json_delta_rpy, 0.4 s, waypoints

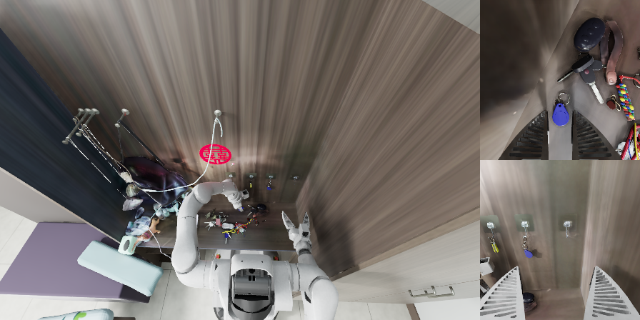R 360 -258 340, 94 0 -34, -1 -100 -3, 119. L 537 56 24, 10 -17 -98, -91 -42 -2, 40. Camera -121 28 1446, 62 2 -79, 3 -100 -1

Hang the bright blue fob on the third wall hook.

{"left": {"position": {"x": 0.8, "y": -2.0, "z": -8.1}, "rotation": {"roll": -0.2, "pitch": -0.1, "yaw": 0.1}, "grip": 0.34}}
